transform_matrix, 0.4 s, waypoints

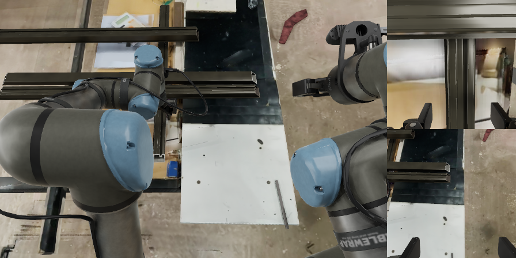R 374 -303 479, 48 1 -88, 3 -100 0, 88. L 557 87 69, 0 0 -100, 0 -100 0, 69. Camera -27 -31 1052, 48 0 -88, -1 -100 0
right matrix: 0.879 0.034 0.476 0.374 0.031 -0.999 0.014 -0.303 0.477 0.003 -0.879 0.479; gripper: 0.088
left matrix: 1.000 0.000 0.002 0.557 0.000 -1.000 -0.003 0.087 0.002 0.003 -1.000 0.069; gripper: 0.069

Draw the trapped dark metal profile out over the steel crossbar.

left matrix: 1.000 0.000 0.000 0.556 0.000 -1.000 -0.004 0.086 0.000 0.004 -1.000 0.054
